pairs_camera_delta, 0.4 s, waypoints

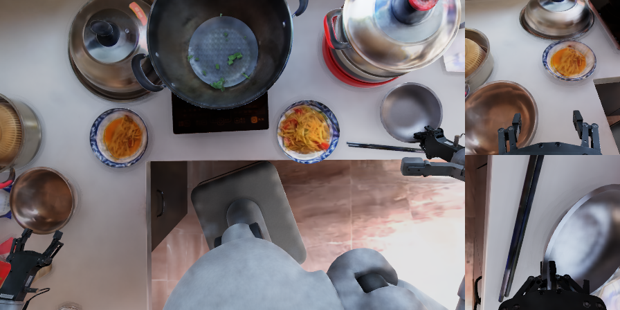R 548 -54 715, -9 -45 89, -25 -85 -45, 4. L -462 196 590, 7 -82 56, 100 5 -5, 70. Camera 770, -4 1 -100

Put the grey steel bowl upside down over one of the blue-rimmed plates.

R: position x=-2 y=+4 z=-21 rotation rx=+0.1 ry=-0.2 rz=-0.1 grip=-4
